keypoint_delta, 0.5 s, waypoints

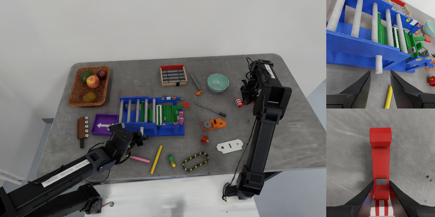R 430 824 606, 4 100 -3, 12 -3 -99, 23. L -124 730 366, 27 61 74, 91 -42 2, 29. Camera 865, -1 82 57, 100 1 0

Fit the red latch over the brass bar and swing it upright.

R520499496504499480501501527 L500500500496502500504498500
